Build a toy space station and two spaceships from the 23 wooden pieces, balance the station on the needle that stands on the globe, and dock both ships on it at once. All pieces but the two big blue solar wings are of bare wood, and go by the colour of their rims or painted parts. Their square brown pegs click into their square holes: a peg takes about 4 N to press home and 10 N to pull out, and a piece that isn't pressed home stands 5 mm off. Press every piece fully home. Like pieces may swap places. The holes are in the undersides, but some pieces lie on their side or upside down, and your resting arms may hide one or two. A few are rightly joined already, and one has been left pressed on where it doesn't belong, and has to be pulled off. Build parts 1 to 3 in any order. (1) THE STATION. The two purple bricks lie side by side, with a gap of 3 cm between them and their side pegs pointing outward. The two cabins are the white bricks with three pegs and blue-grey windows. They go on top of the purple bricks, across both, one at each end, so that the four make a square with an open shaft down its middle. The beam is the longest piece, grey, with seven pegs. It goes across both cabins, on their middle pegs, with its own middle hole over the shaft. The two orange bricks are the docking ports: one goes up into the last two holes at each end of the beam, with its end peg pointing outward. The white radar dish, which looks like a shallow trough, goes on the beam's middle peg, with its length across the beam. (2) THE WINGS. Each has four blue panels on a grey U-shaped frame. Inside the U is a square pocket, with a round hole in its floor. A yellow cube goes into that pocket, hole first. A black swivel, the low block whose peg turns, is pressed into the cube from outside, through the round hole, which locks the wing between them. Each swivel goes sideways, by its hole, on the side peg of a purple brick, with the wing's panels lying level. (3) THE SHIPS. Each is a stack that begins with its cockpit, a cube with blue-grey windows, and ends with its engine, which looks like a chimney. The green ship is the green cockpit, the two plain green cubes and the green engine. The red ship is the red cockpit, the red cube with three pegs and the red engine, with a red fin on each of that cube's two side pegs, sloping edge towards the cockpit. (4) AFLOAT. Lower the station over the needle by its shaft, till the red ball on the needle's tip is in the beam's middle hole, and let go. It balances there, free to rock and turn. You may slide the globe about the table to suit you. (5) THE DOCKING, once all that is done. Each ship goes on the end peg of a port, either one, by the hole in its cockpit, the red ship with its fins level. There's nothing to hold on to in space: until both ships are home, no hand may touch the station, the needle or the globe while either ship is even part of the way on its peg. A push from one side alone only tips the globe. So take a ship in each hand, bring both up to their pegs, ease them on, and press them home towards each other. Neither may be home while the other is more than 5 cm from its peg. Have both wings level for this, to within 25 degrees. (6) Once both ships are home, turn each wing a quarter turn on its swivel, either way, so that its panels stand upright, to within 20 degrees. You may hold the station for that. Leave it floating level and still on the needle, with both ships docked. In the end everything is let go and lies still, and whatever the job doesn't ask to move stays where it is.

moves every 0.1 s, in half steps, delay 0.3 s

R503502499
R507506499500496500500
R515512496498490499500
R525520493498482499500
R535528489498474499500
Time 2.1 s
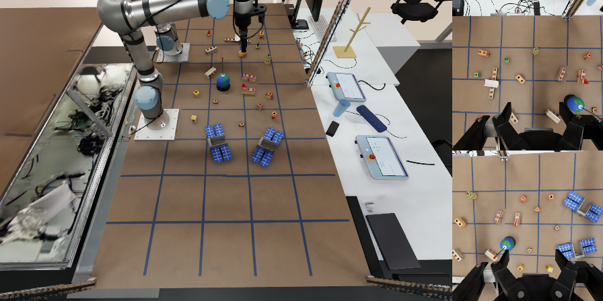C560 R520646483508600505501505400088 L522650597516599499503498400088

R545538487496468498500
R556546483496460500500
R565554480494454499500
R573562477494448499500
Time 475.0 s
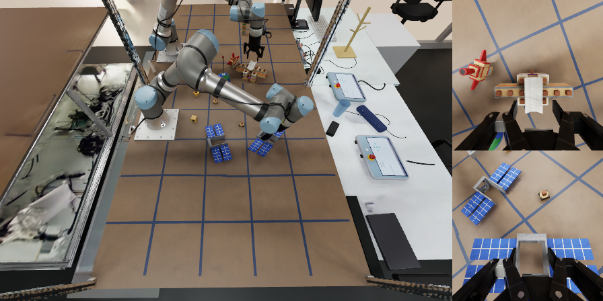C560 R552725404462592509561518577062 L545711550501600500592500462068

R444466558446548468490
R447470551454544469490
R453474543464536471490
R463482530475528478490
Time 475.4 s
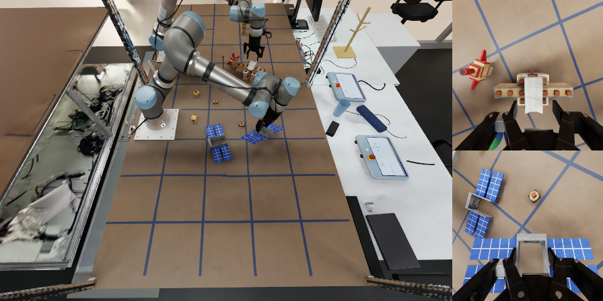C560 R546721411472595491578528556062 L545711550501600500592500462068

R476488520485518485490
R484494511491510492490
R492498508495506496490
R496500505
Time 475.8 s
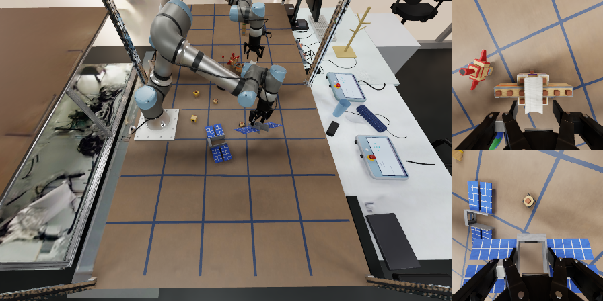C560 R541717416481596479588526539062 L545711550501600500592500462068

hold
hold
hold
hold
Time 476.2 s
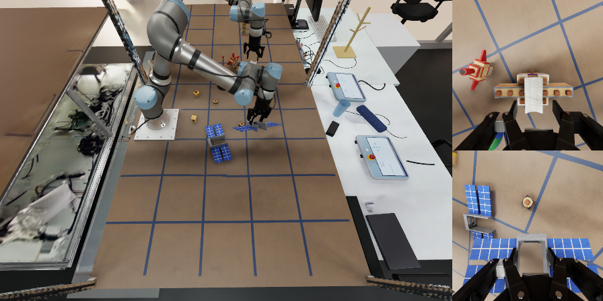C560 R539717417483596477590525535062 L545711550501600500592500462068

R499502502
R496504505496504500490
R489510510490510502490
R482514521484518502490
R475520528477526503490
R467528536471532502490
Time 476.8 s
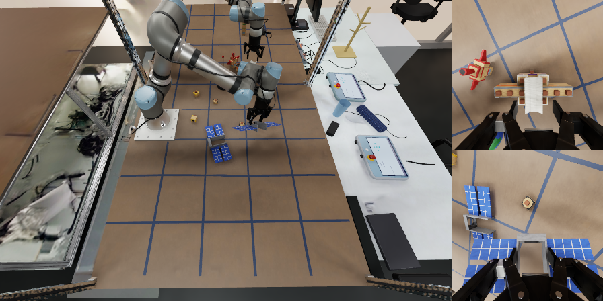C560 R539717418482596476591525534062 L545711550501600500592500462068

R461532540464538502490
R457532544459540499490
R453530547454542495490
R454528550451542492490
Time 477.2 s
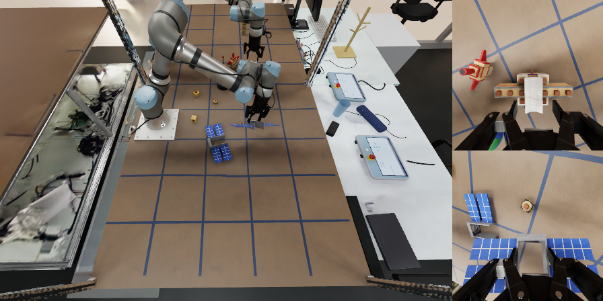C560 R537719421479593470593528522062 L545711550501600500592500462068

R454526550446542488490
R457522549446538483490
R460518546446536479490
R464514543447532477490
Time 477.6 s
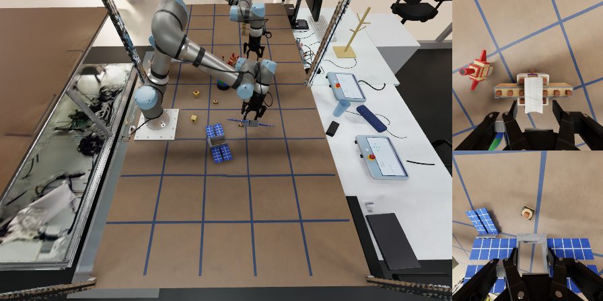C560 R531722427474587457596528500062 L545711550501600500592500462068

R469512541452526475490
R473510536456522476490
R477508532462518477490
R482506527469514480490
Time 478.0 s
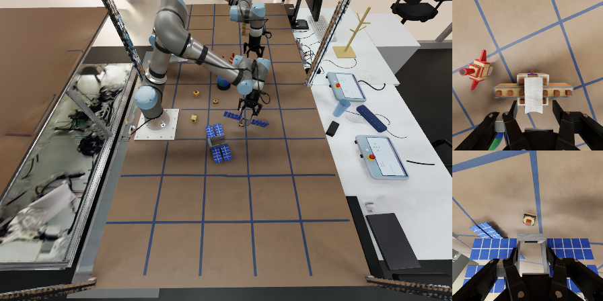C560 R526724432473578443596518480062 L545711550501600500592500462068

R488504519478510486490
R491504511484506491490
R495504507491502496490
R497504503
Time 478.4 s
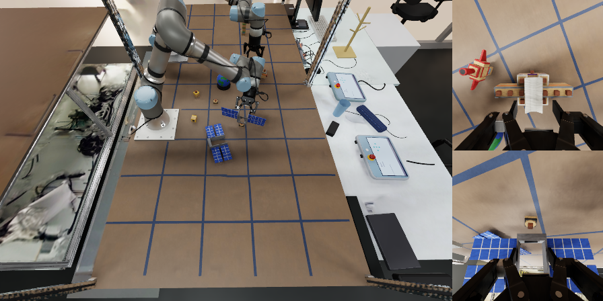C560 R524724436476570433595504470062 L545711550501600500592500462068

R497504501
R497504501
R498504499
hold
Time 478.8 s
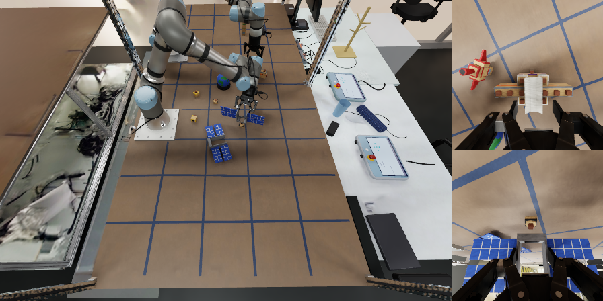C560 R523724437477567430595500468062 L545711550501600500592500462068

hold
hold
hold
hold
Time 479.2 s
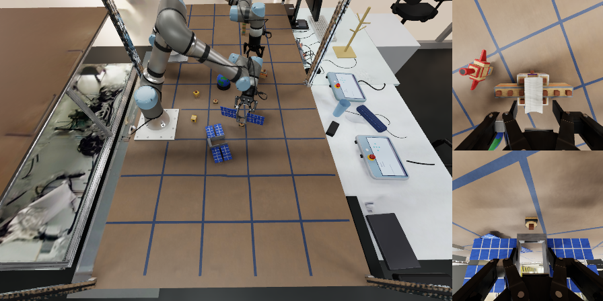C560 R523724437477567429595500469062 L545711550501600500592500462068

hold
R500502500
R500504500
R500504500
R501506498
R501508498
R501508498
R501508498
R501508498
R501508498
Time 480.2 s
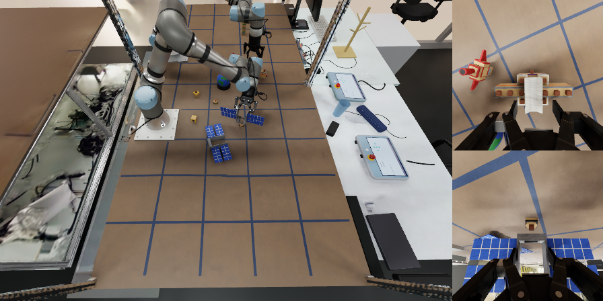C560 R523725437477567429595500469062 L545711550501600500592500462068

R501508498
R501508498
R501508498
R501508498500502500490
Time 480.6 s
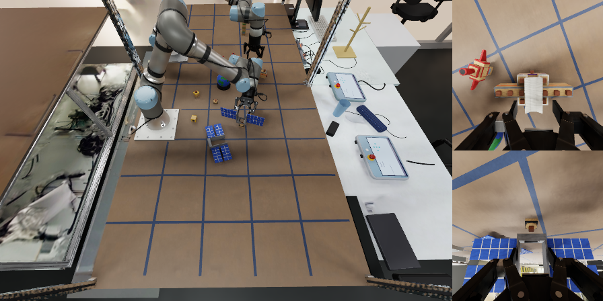C560 R523726437477567429595500469062 L545711550501600500592500462068

R499508497
R499508497
R501506498
R501506498
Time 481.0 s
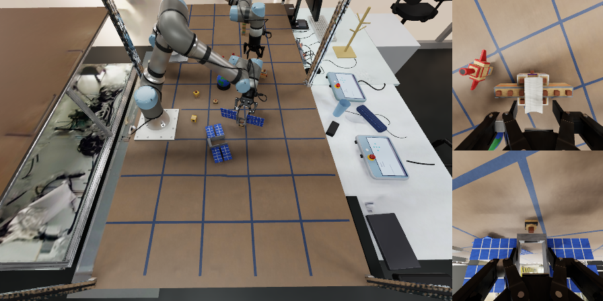C560 R523727437476567429595500468062 L545711550501600500592500462068

R502508501
R502508501
R502506501
R500506500
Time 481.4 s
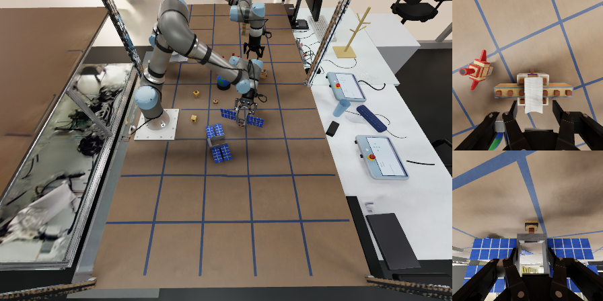C560 R523728436476567430595500468062 L545711550501600500592500462068

R500506500
R500508500
R500508500
R500508500
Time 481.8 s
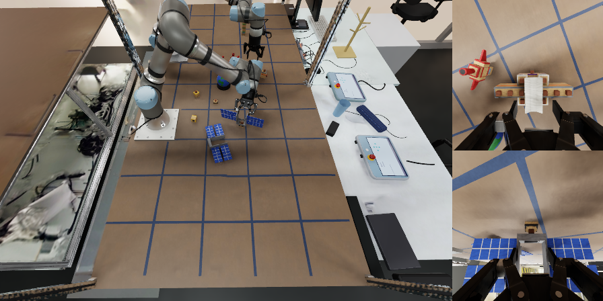C560 R523729436476567430595500468062 L545711550501600500592500462068

R500508500
R500508500
R500508500
R502508501
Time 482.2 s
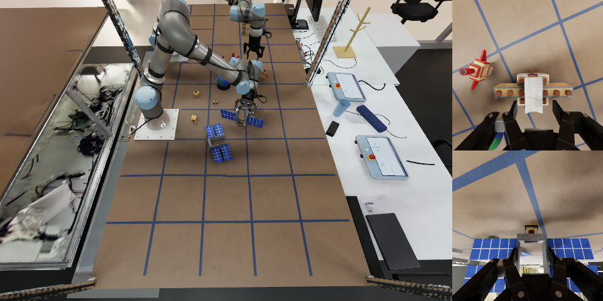C560 R523730436476567430595500468062 L545711550501600500592500462068

R502506501
R502506501
R500506500
R501504503
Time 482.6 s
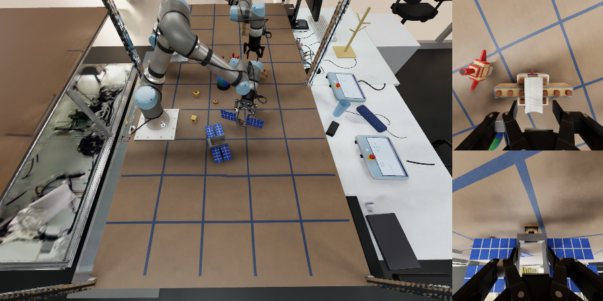C560 R523731436476567430595500468062 L545711550501600500592500462068

R501504503
R500504504
R502502505
R503502508
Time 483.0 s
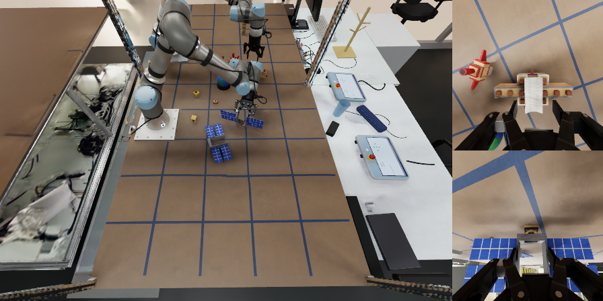C560 R523731436476567430595500468062 L545711550501600500592500462068

R503500508
R503500508
R503500508
R503500508497500501490
R503500508493500501490
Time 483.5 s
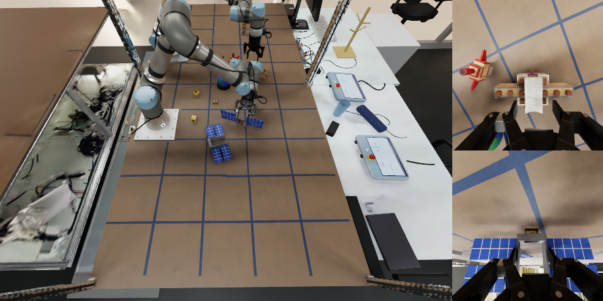C560 R523732437476567430595500468062 L545711550501600500592500462068

R503500508490500502490
R503500508488500503490
R503500508485500504490
R503502508485500504490
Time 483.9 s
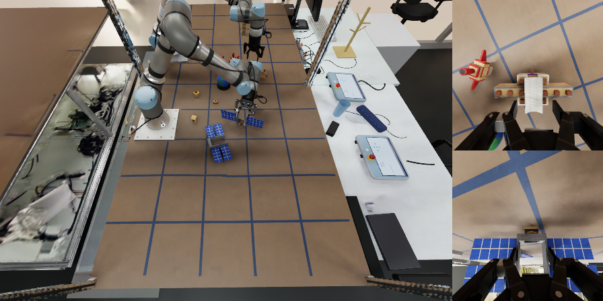C560 R523732438475566429595500468062 L545711550501600500592500462068

R504502506484498506490
R504502506482498505490
R504502506482498505490
R504502506483500504490
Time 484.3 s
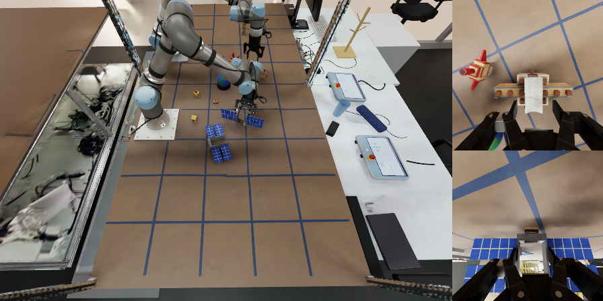C560 R523732438474562426595500467062 L545711550501600500592500462068

R505502509485500504490
R504500506488500503490
R504500506489500504490
R502500505492500503490
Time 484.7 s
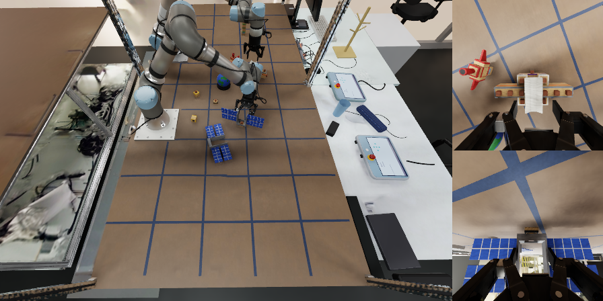C560 R523732439473556421595500468062 L545711550501600500592500462068

R503500503495500502490
R502500501
hold
hold
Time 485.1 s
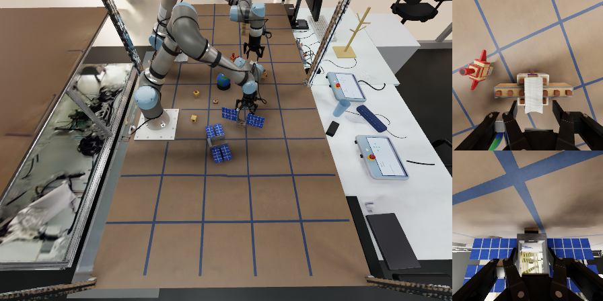C560 R524732440472552419595501468062 L545711550501600500592500462068

hold
hold
hold
hold
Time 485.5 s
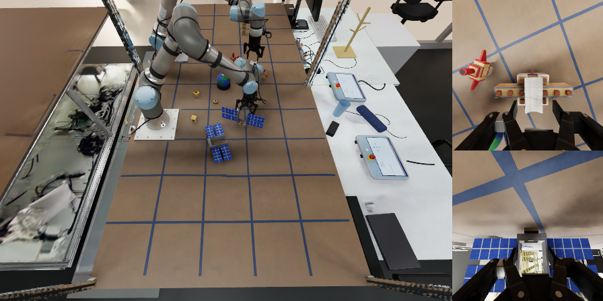C560 R524732440472550418595501468062 L545711550501600500592500462068

R500500500500500500524
R500500500500500500524
R500500500500500500524
R500500500500500500524
R500500500500500500524
R500500500500500500510
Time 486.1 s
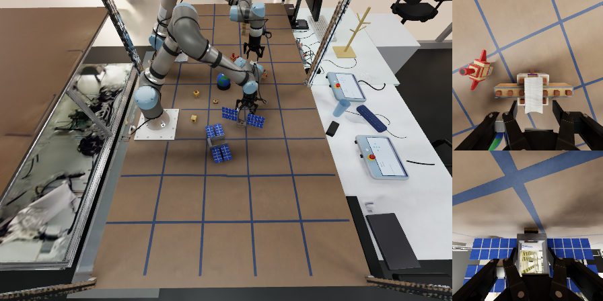C560 R524732440472550418595500468062 L545711550501600500592500462068

hold
hold
hold
hold
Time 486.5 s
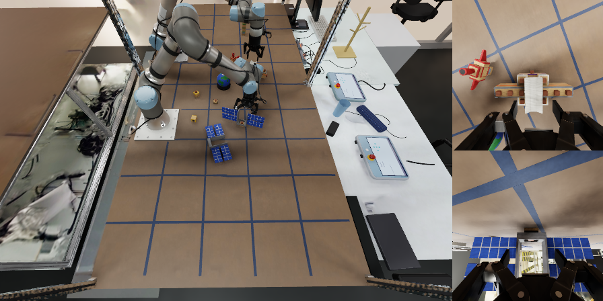C560 R524732440472550418595500468086 L545711550501600500592500462068

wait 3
R504484515
R510466528
R513446536
R514430539
R511400529
R506376520
R503356512
R501344507
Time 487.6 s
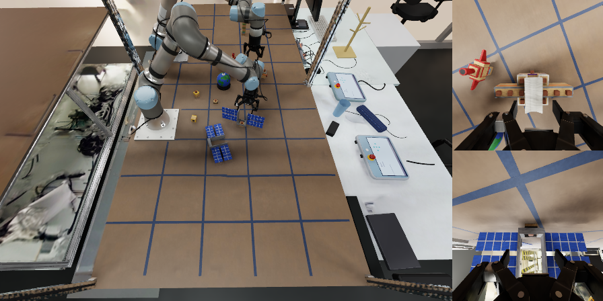C560 R525727443472550418595501468086 L545711550501600500592500462068

R499338502
R499334502
R498334499
R498332499
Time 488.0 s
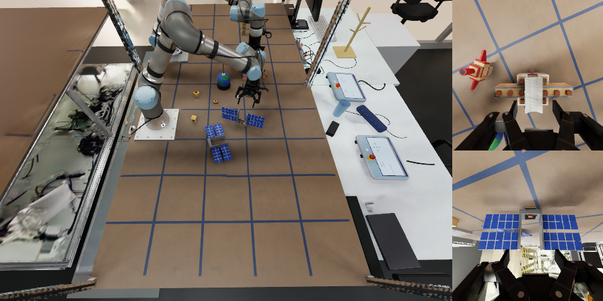C560 R526712445472550418595501468086 L545711550501600500592500462068

R498372499501500498460
R497410501501500498460
R499446502501500498460
R499470502
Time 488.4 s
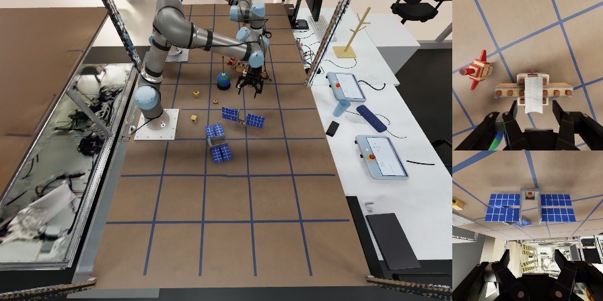C560 R526692445472550418595501468086 L545711550501600500592500462068

R499484502500500500461
R500490500500500500476
R500494500500500500491
R500498500500500500493
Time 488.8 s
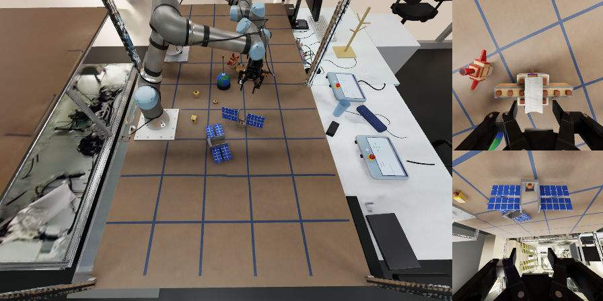C560 R526684445472550418595500468055 L545711550501600500592500462068

hold
hold
hold
hold
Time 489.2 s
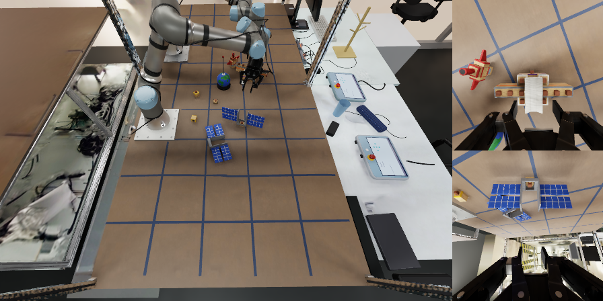C560 R526683445472550418595500468039 L545711550501600500592500462068

R494504499
R479512498504502500500
R455520498512502498500
R429532497519504497500
R399548497526506496500
R372564499535506495500
R348578504540506493500
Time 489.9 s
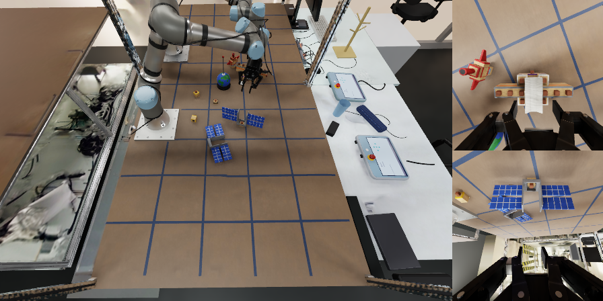C560 R524684445472552419595501467039 L545711550501600500592500462068

R328594508547504492500
R313606514550502489500
R303618521554500486500
R300628529556496483500
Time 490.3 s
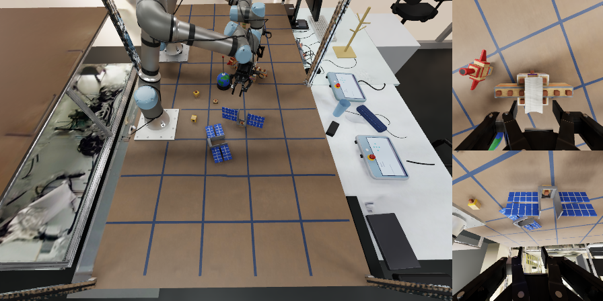C560 R509691445471563428594503465039 L545711550501600500592500462068

R301632536556492481500
R305634542554488480500
R316632546551486479500
R331626548546484479500
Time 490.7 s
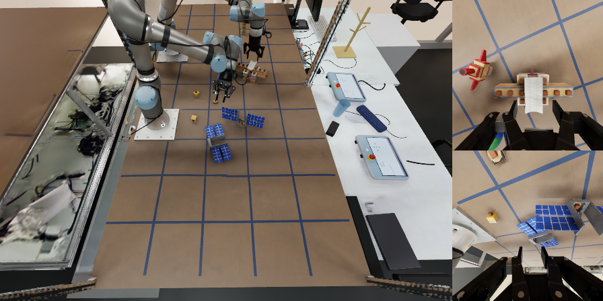C560 R486705447474578443594506466039 L545711550501600500592500462068

R348614547542484479500
R370600544537484481500
R394582537529486484500
R424560528521490487500
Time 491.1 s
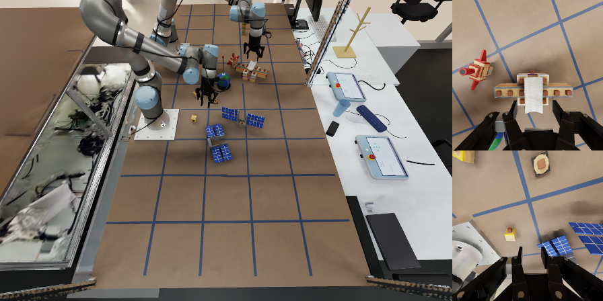C560 R464720453484591461596505472039 L545711550501600500592500462068

R451538518512492492500
R472522510507496494500
R485512504
R493506501
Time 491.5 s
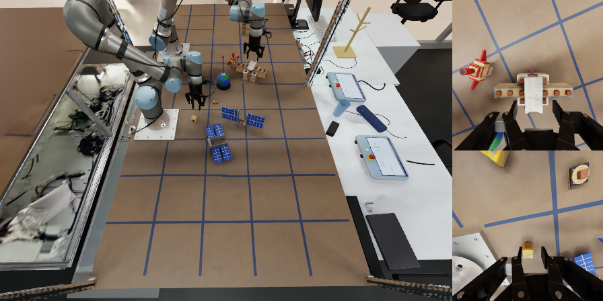C560 R450731457493596473598501478039 L545711550501600500592500462068

R497504501
hold
hold
hold
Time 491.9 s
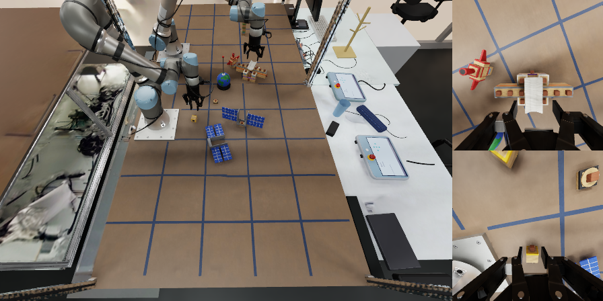C560 R448733458495597474598499480039 L545711550501600500592500462068

hold
R501504494
R500506489
R503510484499502502500
R504512482
R503520484
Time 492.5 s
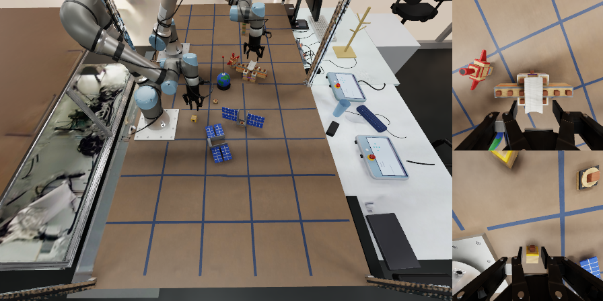C560 R448733458495597475598499479039 L545711550501600500592500462068

R502526486
R500530489
R500532491
R500530491
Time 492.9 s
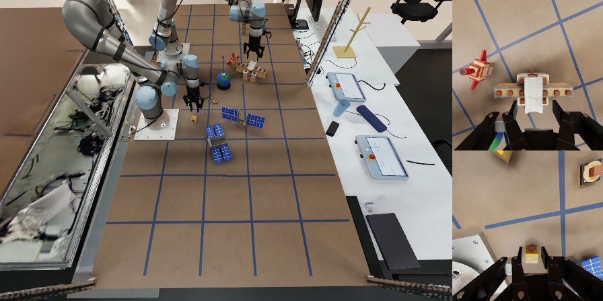C560 R448735456495597475598500479039 L545711550501600500592500462068

R499528493
R499524493
R498520495
R499514497
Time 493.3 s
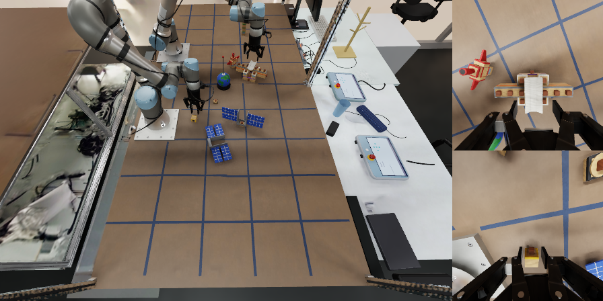C560 R448738455494597475598500479039 L545711550501600500592500462068

R499510497
R501506498500502500461
R501504498500502500461
R501502498500500500461
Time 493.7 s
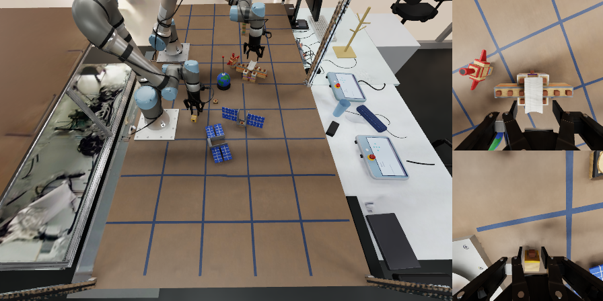C560 R448741455494597475598500479039 L545711550501600500592500462068

hold
R500500500500500500469
R500500500500500500484
R500500500500500500487
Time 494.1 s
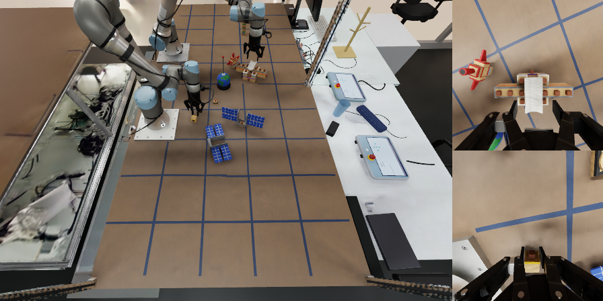C560 R448742455494597475598500478023 L545711550501600500592500462068

R500500500500500500487
R500500500500500500487
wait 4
R500460500
R500420500
R500420500
R500436500
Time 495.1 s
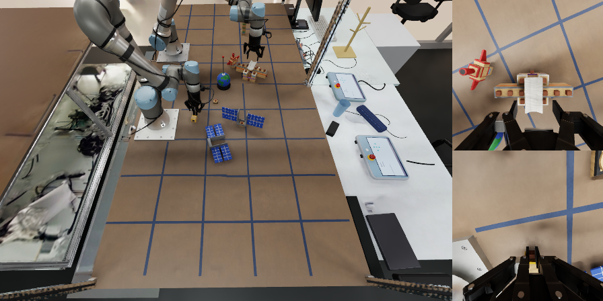C560 R448742454494597475598500478013 L545711550501600500592500462068

R500460500
R500478500
R500488500
R500494500
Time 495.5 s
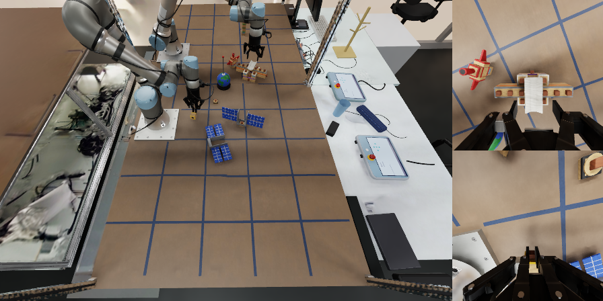C560 R448734454494597475598500478013 L545711550501600500592500462068

hold
hold
hold
hold
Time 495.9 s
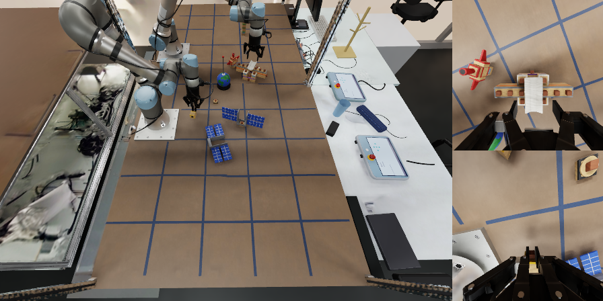C560 R448732454494597475598500478013 L545711550501600500592500462068

hold
R503502499502500501490
R509502495508500506490
R516502489517502512490
R526500481528502516490
R536496472538502519490
R548490460549504517490
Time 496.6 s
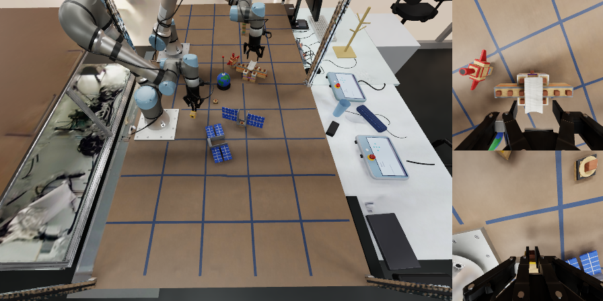C560 R448732454494597476598501478013 L545711550501600500592500462068

R560482448560504513490
R571474433567506505490
R577464418572508494490
R583454401572510481490
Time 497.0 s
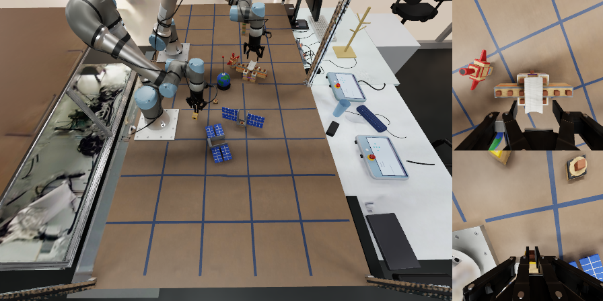C560 R452731451486599490597511478013 L545711550501600500592500462068

R584446386567512470490
R581438374561514461490
R573436368551516457490
R560438371541516457490
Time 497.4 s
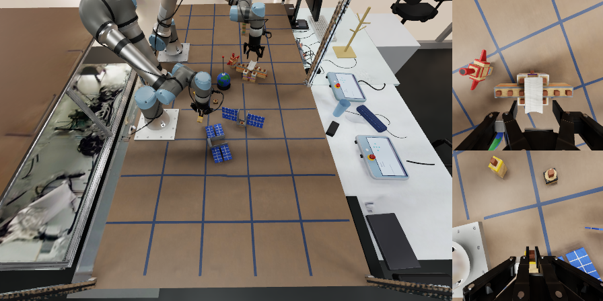C560 R461728442487597519596517479013 L545711550501600500592500462068

R546446385530514461490
R532458411522512470490
R519472441513508480490
R511484465507504488490
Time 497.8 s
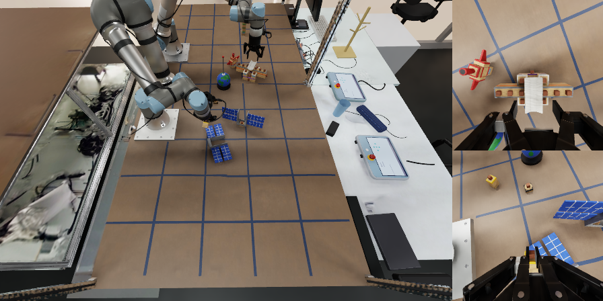C560 R471721427504591541597506476013 L545711550501600500592500462068

R504492482505502493490
R501496492
hold
hold
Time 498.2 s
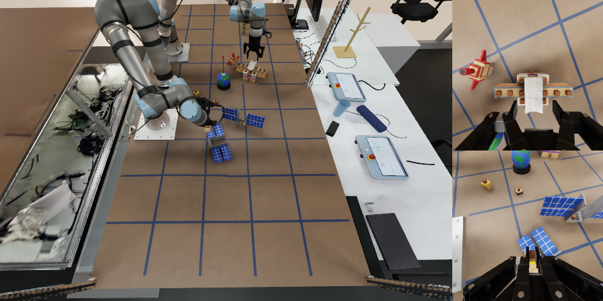C560 R474717419515587547596498473013 L545711550501600500592500462068

hold
R507498505503500499490
R525496513513496495490
R553494523530494491490
